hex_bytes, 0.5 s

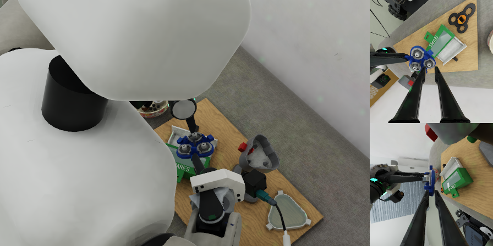R 22 686 383, -18 31 93, 17 95 -28, 7. L 11 674 456, 17 93 -31, -19 34 92, 14. Camera 819, 0 83 56, 100 0 0

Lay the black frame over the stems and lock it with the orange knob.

800800800800800800FFFBFF9D472065C87F65FB4D
